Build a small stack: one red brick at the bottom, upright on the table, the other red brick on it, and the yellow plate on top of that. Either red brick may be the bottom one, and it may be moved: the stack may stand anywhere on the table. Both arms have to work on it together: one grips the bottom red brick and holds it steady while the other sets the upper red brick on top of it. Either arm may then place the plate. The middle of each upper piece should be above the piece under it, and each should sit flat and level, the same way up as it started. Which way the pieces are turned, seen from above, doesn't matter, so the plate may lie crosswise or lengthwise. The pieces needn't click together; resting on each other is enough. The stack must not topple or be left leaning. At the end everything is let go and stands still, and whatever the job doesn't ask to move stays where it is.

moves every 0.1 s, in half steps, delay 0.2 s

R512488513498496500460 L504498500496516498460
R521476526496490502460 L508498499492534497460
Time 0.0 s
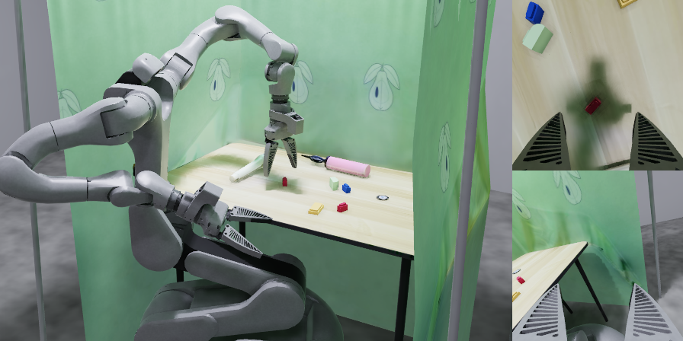C521 R509684612592538490477531408118e348636603 L523684738501600500424501435119e477555784

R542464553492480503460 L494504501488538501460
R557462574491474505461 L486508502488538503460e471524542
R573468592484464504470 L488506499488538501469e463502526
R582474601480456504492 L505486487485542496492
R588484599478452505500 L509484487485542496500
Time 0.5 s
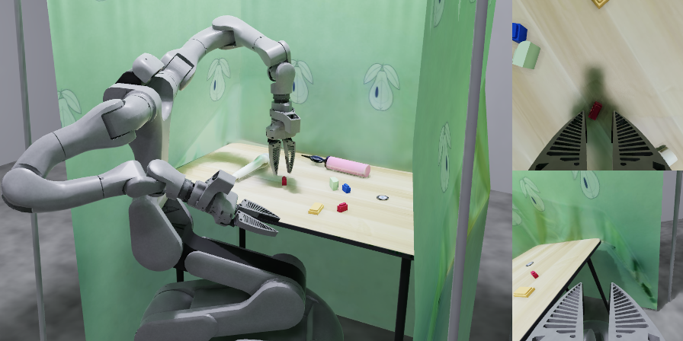C521 R519679626591542504493526404033e365645589 L525685740502600492407499463032e472563794

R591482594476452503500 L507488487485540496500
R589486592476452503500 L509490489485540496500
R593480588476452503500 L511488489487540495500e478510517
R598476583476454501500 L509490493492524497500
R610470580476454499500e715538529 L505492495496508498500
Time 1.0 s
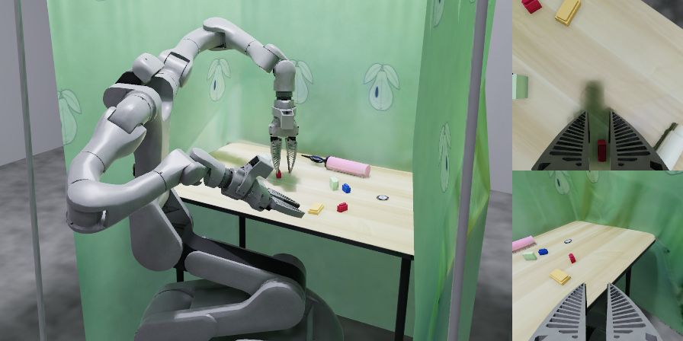C521 R535681653578552534531514406035e409649568 L526684738499598481400499498035e465565799

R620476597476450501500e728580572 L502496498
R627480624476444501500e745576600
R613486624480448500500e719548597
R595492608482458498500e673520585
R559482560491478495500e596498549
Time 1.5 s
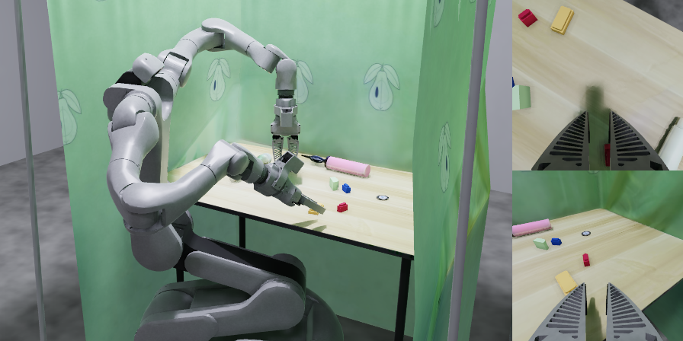C521 R551685664567560544552506414035e437651569 L527683738499598479400500501035e464565800

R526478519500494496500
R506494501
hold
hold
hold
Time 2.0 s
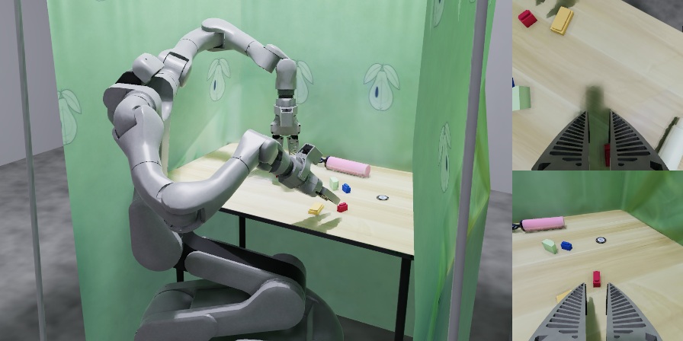C521 R560683675561561550563500422035e454654578 L527683738499598479400500501035e465564799

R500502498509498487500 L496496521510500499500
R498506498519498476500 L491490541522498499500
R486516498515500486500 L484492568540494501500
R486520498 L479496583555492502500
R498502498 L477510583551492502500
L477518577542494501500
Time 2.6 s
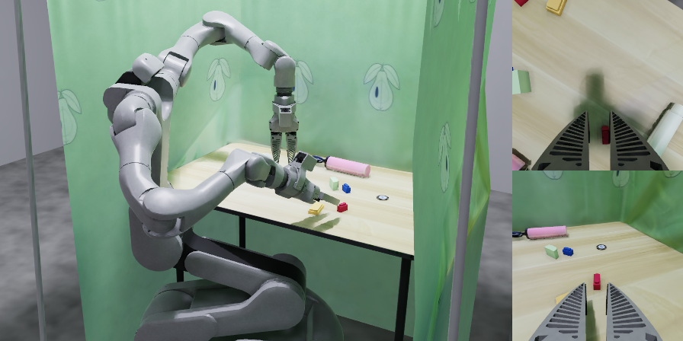C521 R560684675566550555564500423035e444656574 L526681746500600498400500499035e466559795

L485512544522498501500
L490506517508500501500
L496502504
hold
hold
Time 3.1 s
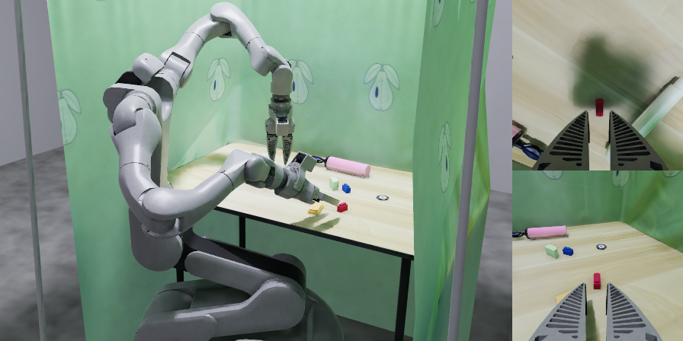C521 R560684675567550555564500423035e444656574 L522682758499598520400500497035e473552784

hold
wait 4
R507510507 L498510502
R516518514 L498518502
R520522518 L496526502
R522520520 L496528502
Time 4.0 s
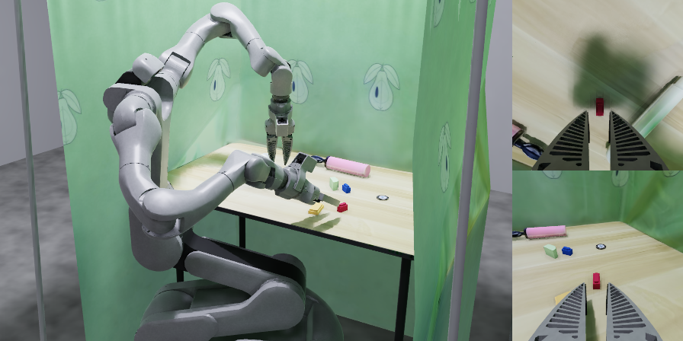C521 R561686675567550555563500423035e444657575 L523684758500598521400501496035e474553784

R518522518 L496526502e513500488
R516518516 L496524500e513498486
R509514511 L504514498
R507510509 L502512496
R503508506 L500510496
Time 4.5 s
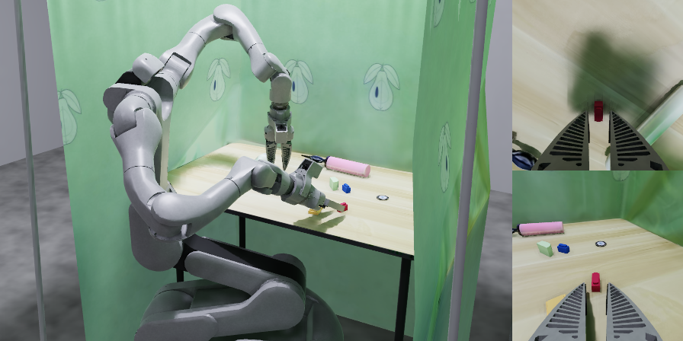C521 R565690678567550555563500423035e447660579 L522689760500598521400500496035e476554784

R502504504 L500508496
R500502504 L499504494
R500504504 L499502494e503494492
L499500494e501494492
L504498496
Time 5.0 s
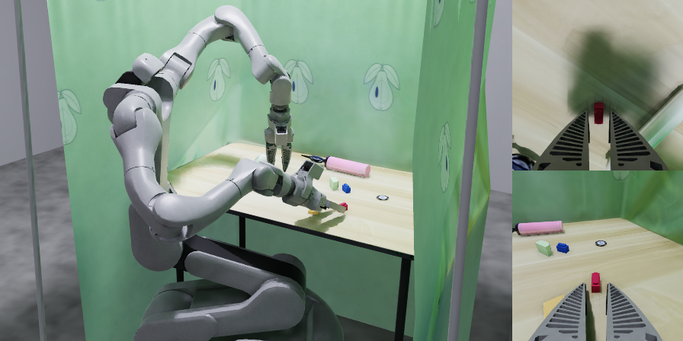C521 R566692679567550555563500423035e447661580 L522691760499598521400500496035e477555783

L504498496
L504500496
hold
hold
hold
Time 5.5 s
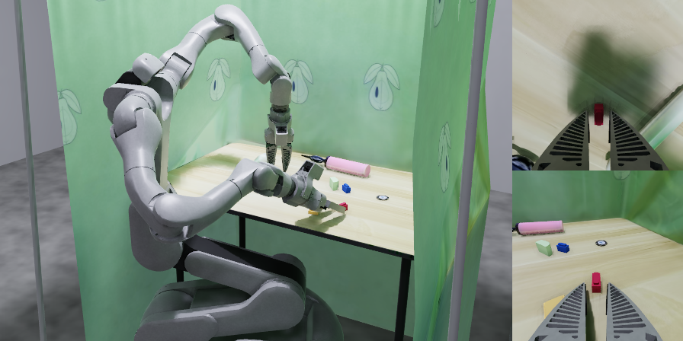C521 R566692679567550555563500423035e447661580 L522691759499598521400500496035e477554783

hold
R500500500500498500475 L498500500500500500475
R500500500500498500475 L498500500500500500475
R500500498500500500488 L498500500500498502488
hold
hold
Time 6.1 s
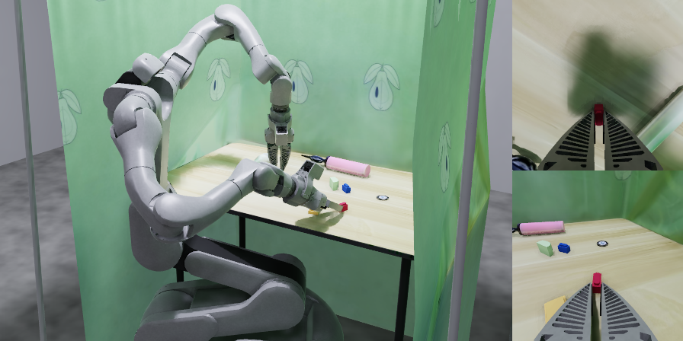C521 R566692680566550556564500423014e447661580 L522691759499598521400500496014e477554783

hold
R498500500500500500507 L502480496500502500507
R498502500 L503460492
L526454465500524498500
L547460438500548498500
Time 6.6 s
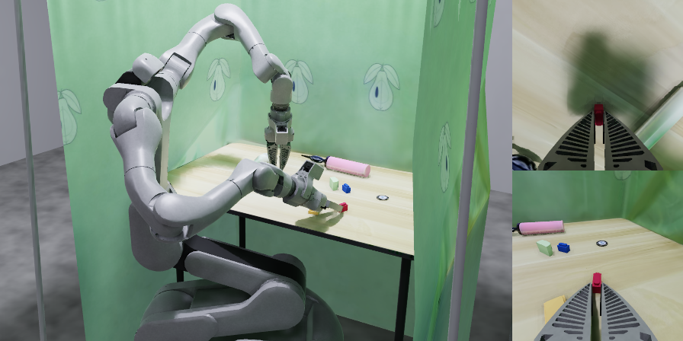C521 R566692680567550555564500423014e447661580 L521688758498598521400499496014e477552780

L550474428500560498500
L546486430502560500500
L541494435502560500500
L537498439500562500500
L533498442500562502500
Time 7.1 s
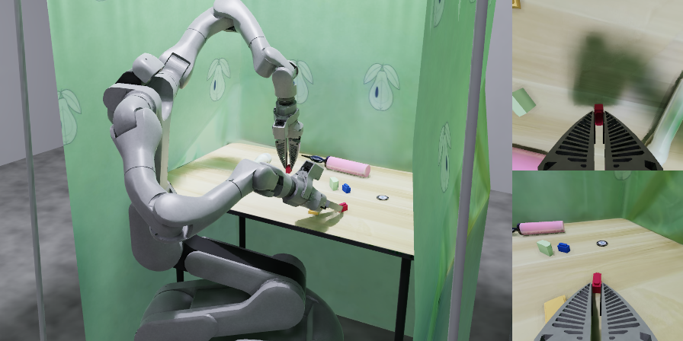C521 R566692680567550555564500423014e447661580 L533682742509598519410500543014e477546773

L533496442500560502500e509492473
L534496444500560500500e509494473
L536498445500562500500
L534500446500562500500
L532498444500560500500
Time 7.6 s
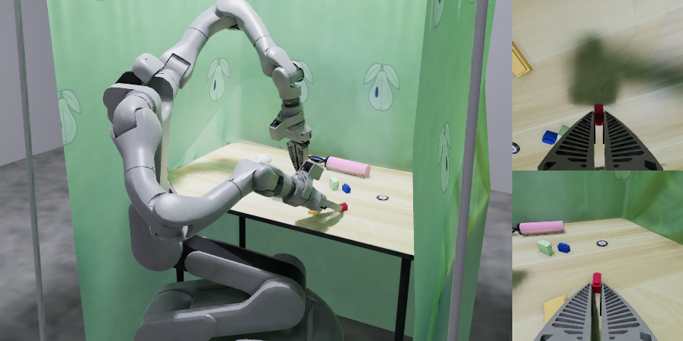C521 R566692680567550555564500423014e447661580 L542681727517598512445500584014e479546767

L530498444500560500500
L532500444500562502500
L532502444500562502500
L530502446500560502500
L530502444500560502500
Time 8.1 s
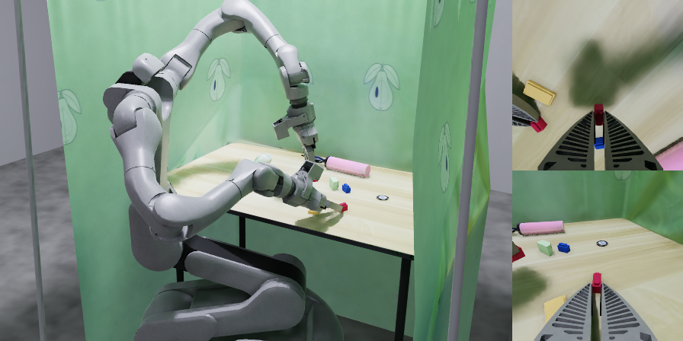C521 R566692680567550555564500423014e447661580 L551679713522598501497500600014e485548763

L530502444500560502500
L532504442500560502500
L531506440502560502500
L535510436502558504500e543538439
L536512431502558504500
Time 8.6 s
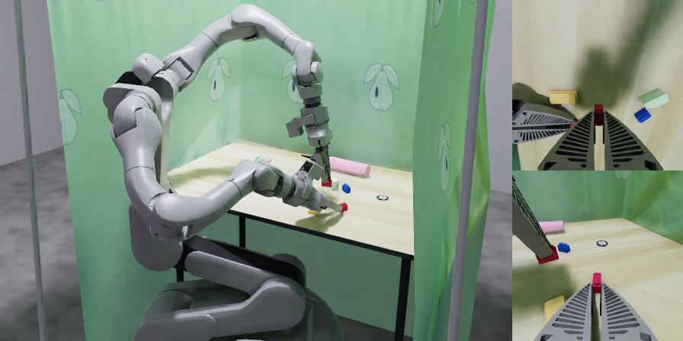C521 R566692680567550555564500423014e447661580 L559677699520597490544500590014e492554755

L531516438502546504500
L520524445501532506500
L508520469500516504500e509514453
L499512488e499498472
L505496493
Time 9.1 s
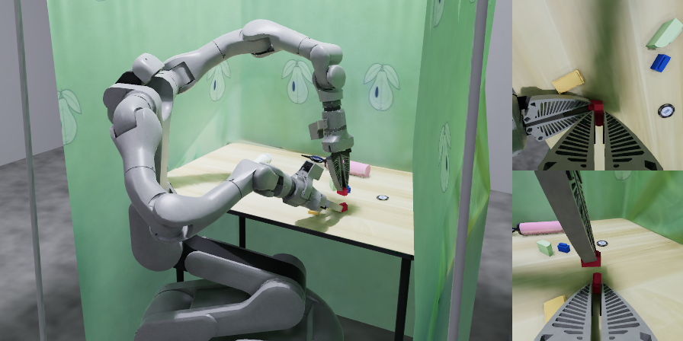C521 R566692680567550555564500423014e447661580 L567680684513598484576501564014e501563742

L503494492
L503498494
L504498496
L502498496
hold
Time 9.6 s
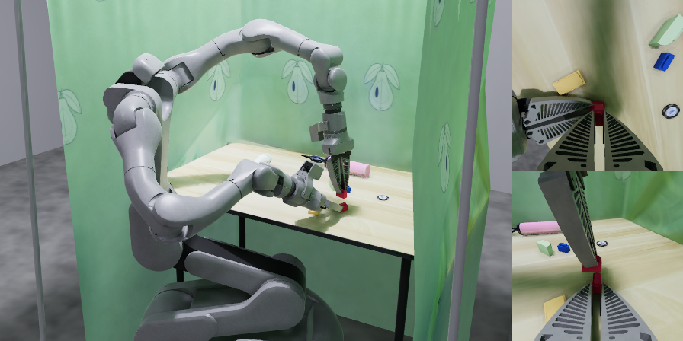C521 R566692680567550555564500423014e447661580 L568680683513598484577500564014e500562739

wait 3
L502506496
L505512491
L503520494
L502526498e500502480
L500520502e496496480
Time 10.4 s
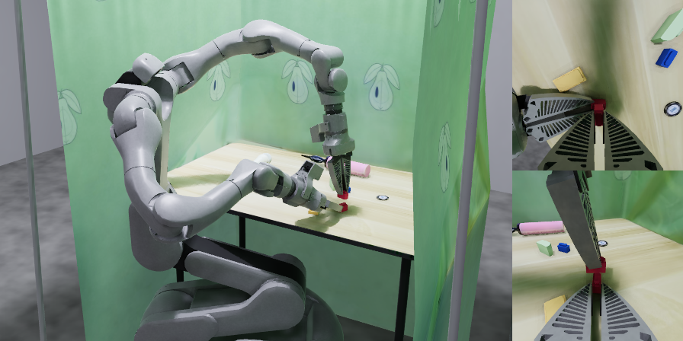C521 R566692680567550555564500423014e447661580 L569681681513598483577500564014e501563738

L499504492
L499502494
L498506500
L498506500
L496506500
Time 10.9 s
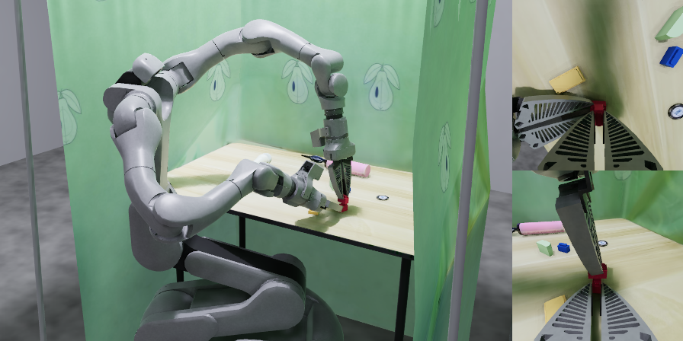C521 R566692680567550555564500423014e447661580 L569684681514598484577500564014e500563735

L496506502e495494489
L498506502e494494487
hold
hold
L498504504
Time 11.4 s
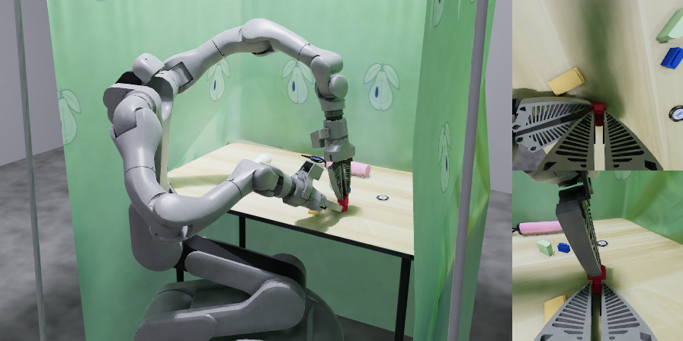C521 R566692680567550555564500423014e447661580 L569685681514598484577500564014e500562734

L501504506
L500504504
hold
hold
hold
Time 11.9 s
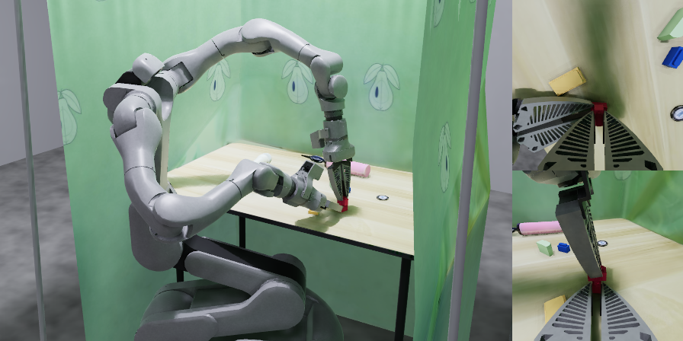C521 R566692679567550555564500423014e447661580 L569685681513598484577500564014e500562734

L500500500500500500514
L500500500500500500514
L500498500500500500509
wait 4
R500500500500500500517 L498488500500500500526
R500500500500500500517 L496476502500500500526
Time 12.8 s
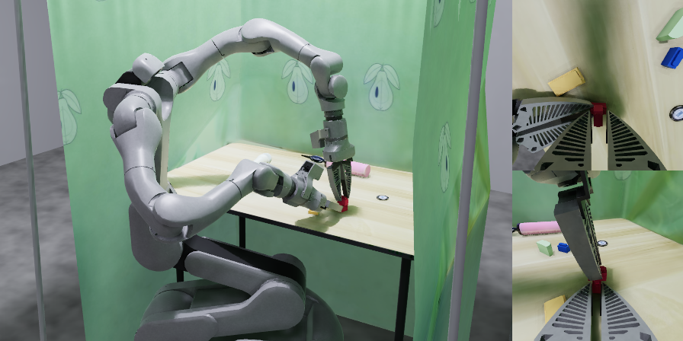C521 R566692679567550555564500423014e447661580 L569685682514598484577500564026e500562734

R502500500500500500511 L495462505500500500516
R502498502 L493454507
R493492495 L487444508502516502500e475466489
R487486489 L483438510506530501500e469464479
R478480482 L470450503510544499500
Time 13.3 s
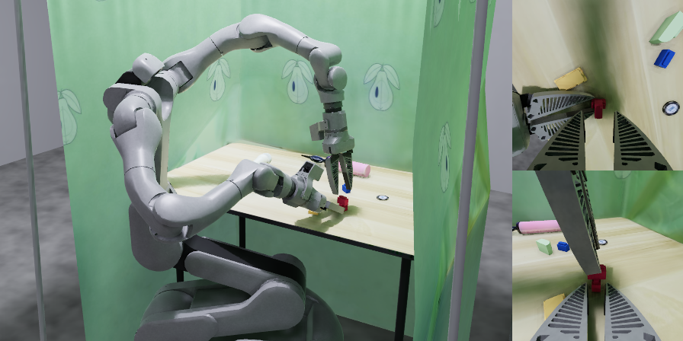C521 R565692679566550555564500423028e447661579 L568678682513598484578500562051e497558734

R471480479 L457468495510554501500
R462480470 L449490492510558503500
R453480463 L450502490510556501500
R438480451 L455518493510556501500
R425482444 L461530494510558501500e488492479
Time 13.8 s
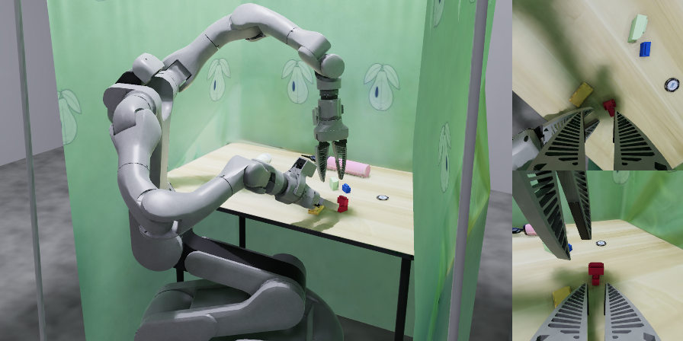C521 R559687673567550555564499423028e440655573 L558670683505599489597497525051e491551732

R432492450 L467542494510558501500e493500471
R441500459e430428466 L473544491512558501500
R465502478e456478489 L477550495510552503500
R470530501501498508500 L477556497508546503500
R487514508 L484538498504526502500
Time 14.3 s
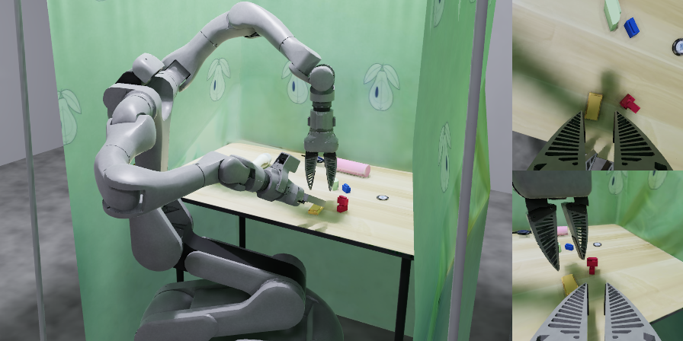C521 R546681661568549554563498423028e425639561 L550680683501600498596498471051e490551728

R498498504 L490516497502508502500e498502486
R498498502 Le497500488
R498498502 L504498496
R500496502e498510504 L504498496
R500496502e498510504 L502498498
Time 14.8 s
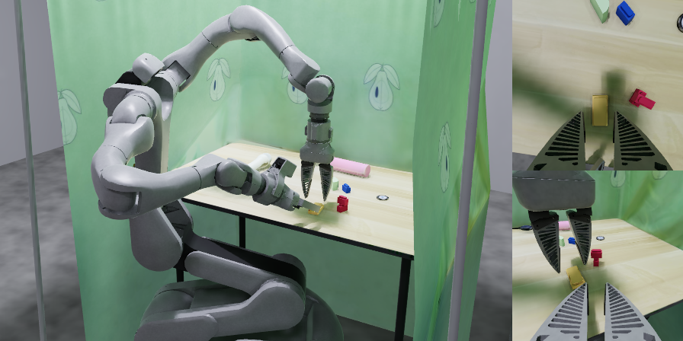C521 R544683661566551555564500423028e423639561 L548685683500600500592501461051e491553725

L502500498
hold
hold
L500508498
L500518498
L498526498
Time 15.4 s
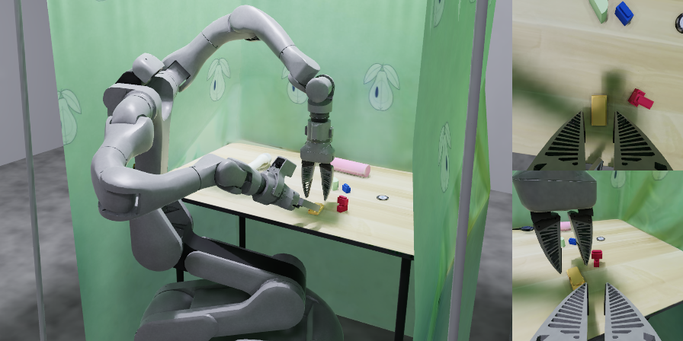C521 R544683662566550555564500423028e423640562 L548685683500600500592500461051e491553725

L498530500
L498528502
L498526504e500508484
L498520504e498504482
L500512500
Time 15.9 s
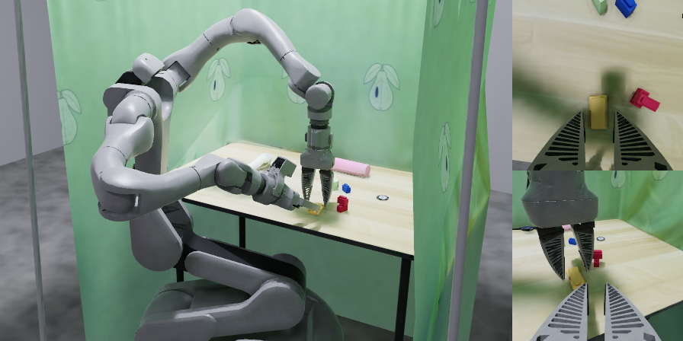C521 R544683661566550555564500423028e423640562 L548691682500600500592500461051e492555724

L502508500
L500506500
L500504502
hold
hold
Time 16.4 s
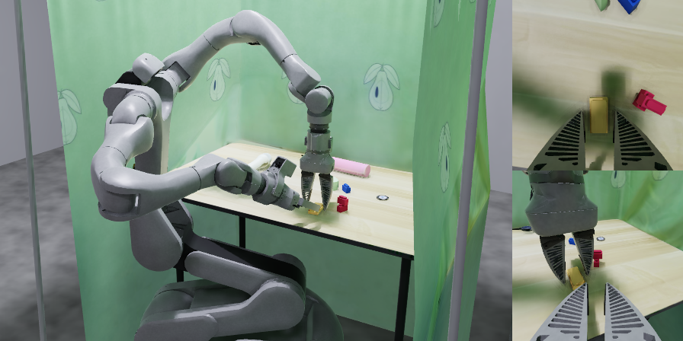C521 R544683661566550555564500423028e423640562 L548693682500600500592500461051e492556722

hold
hold
hold
L500500500500500500473
L500500500500500500473
L500500500500500500487
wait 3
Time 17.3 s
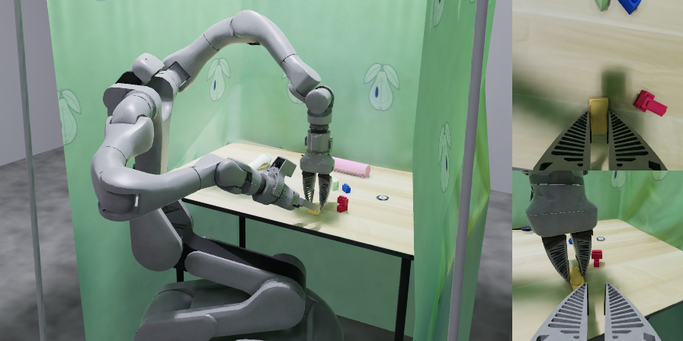C521 R544683661566550555564500423028e423640562 L548693682500600500592500461029e492556722

L502480500500500500506
L502460498
L513446492500474500500
L522442485500450500500
L531452490502440498500e483504456
L531462488502440498500e486514451
L539466489504442498500
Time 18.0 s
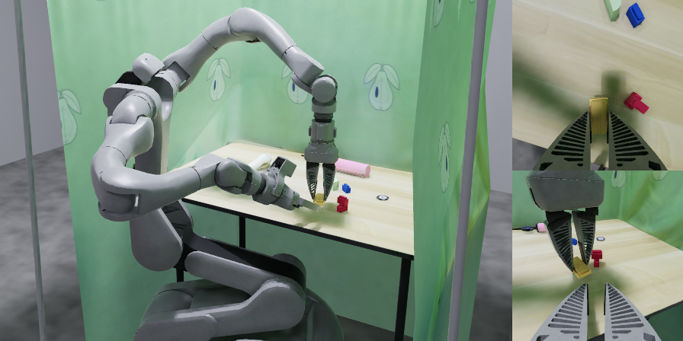C521 R544683661566550555564500423028e423640562 L551682679499600499599501488029e490556718

L539472487502440500500
L536486484502448502500
L538496481502456502500
L518506484500476502500
L501508492500492502500
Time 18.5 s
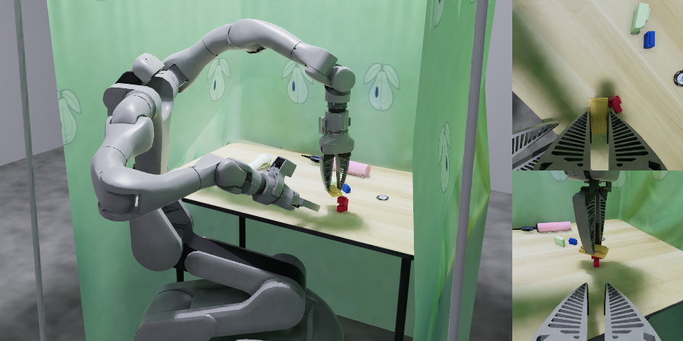C521 R544683661566550555564500423028e423640562 L563675676501600500594499534029e490564707

L494504499
L496500502
L496500504
L496500502
hold
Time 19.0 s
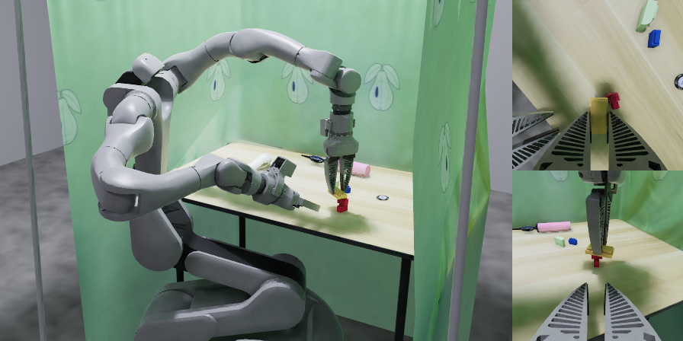C521 R544683661566550555564500423028e423640562 L563676674500600499593500537029e491569703

hold
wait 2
L507500509
L514500516
L523504522
L525506521
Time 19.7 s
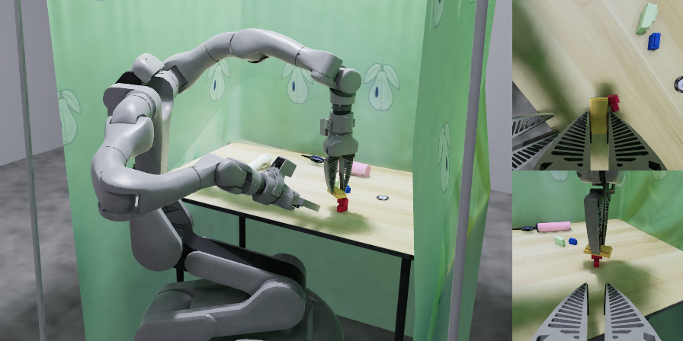C521 R544683661566550555564500423028e423640562 L563676676500600500593500538029e492569703

L522508518
L518506514e514506518
L511510507e514502518
L505514505
L502512504
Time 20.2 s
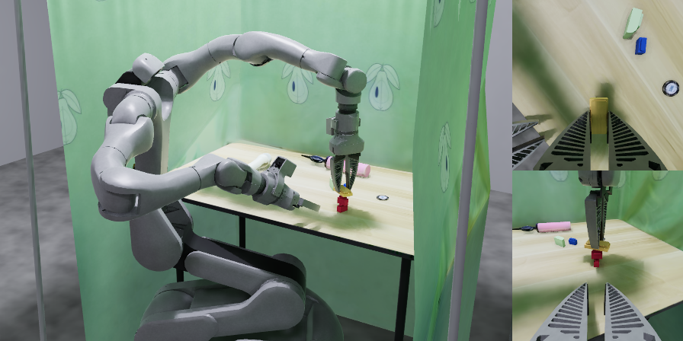C521 R544683661566550555564500423028e423640562 L568678681500600500593500537029e494572706

L502508502
L502506500
L500506496
L500504496
L500502496
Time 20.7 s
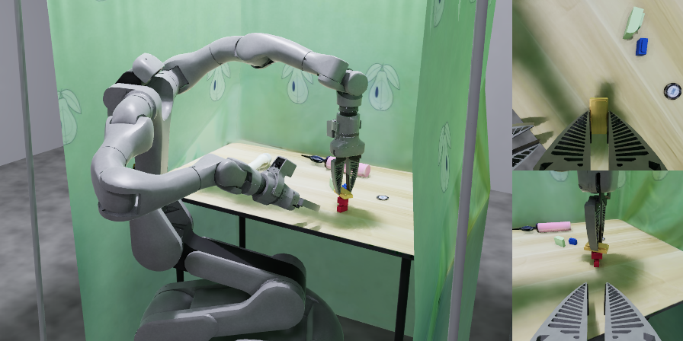C521 R544683661566550555564500423028e423640562 L569680682500600500593500538029e496573707

L500502496
L500502496
hold
hold
hold
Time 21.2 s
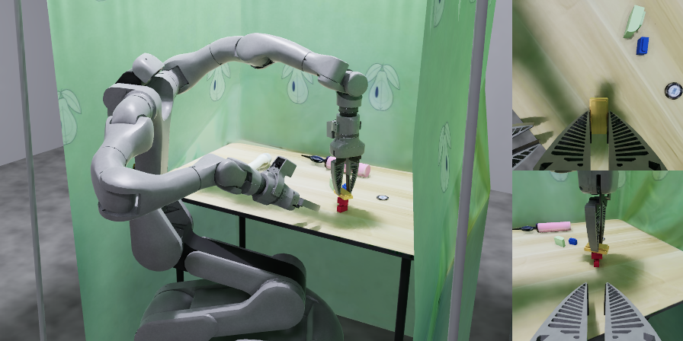C521 R544683661566550555564500423028e423640562 L569680681500600500593500538029e496573707

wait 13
L500502500500500500524
L500500500500500500524
L500500500500500500516
hold
hold
hold
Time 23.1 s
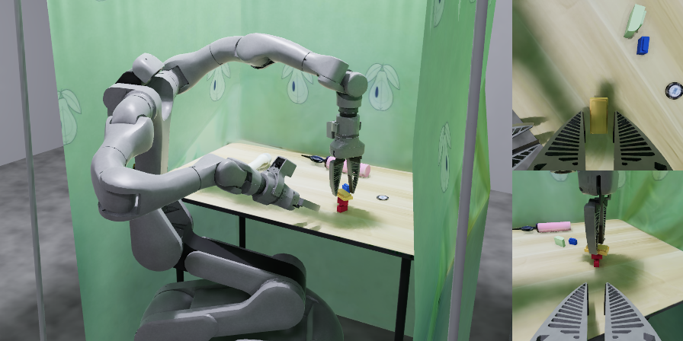C521 R544683661566550555564500423028e423640562 L569680681500600500593500538051e496572707

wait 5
L500490500
L500480500
L502466502
L504460504
L485454512
L464450520
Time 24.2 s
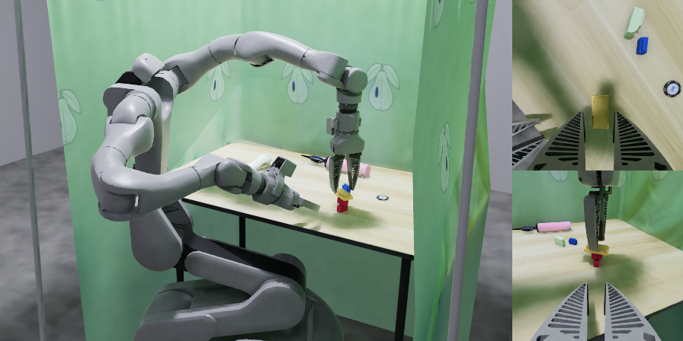C521 R544683661566550555564500423028e423640562 L569675681500600499593500537051e494569708

L454450523
L459452527
L476470519
L495486511
L501496506
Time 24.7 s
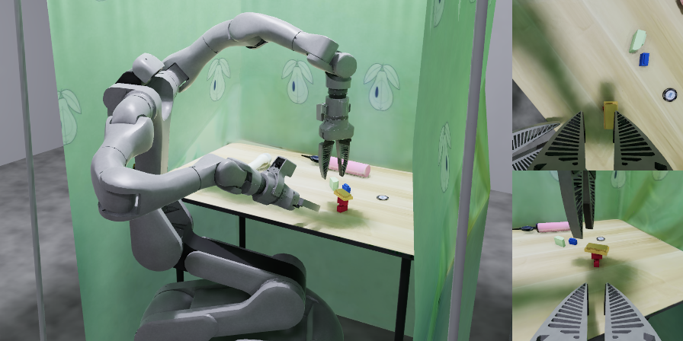C521 R544683661566550555564500423028e423640562 L560666684499600499593501537051e490558714

L500498504
L500498504
L498498504
hold
hold
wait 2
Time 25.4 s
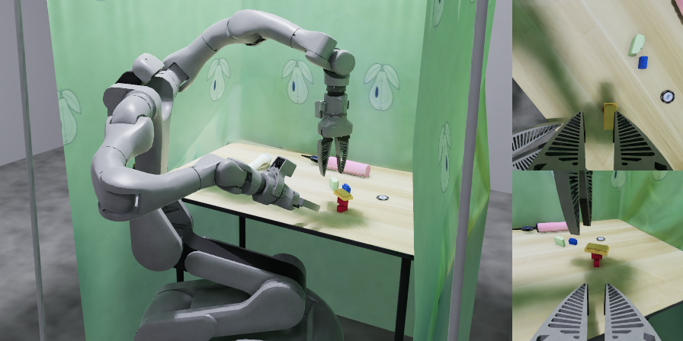C521 R544683661566550555564500423028e423640562 L560665685500600500593500537051e489556715

hold
hold
hold
hold
hold
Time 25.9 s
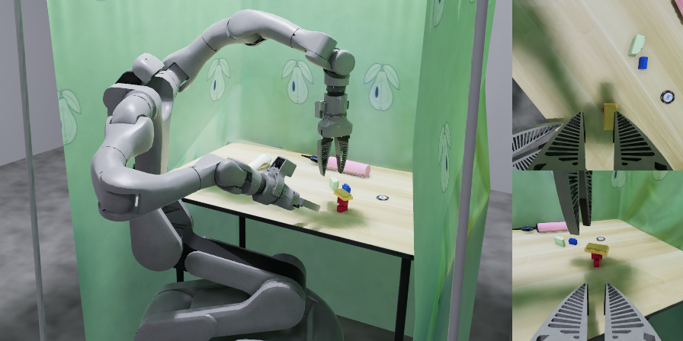C521 R544683661566550555564500423028e423640562 L559665685500600500593500538051e489556715

hold
hold
hold
hold
hold
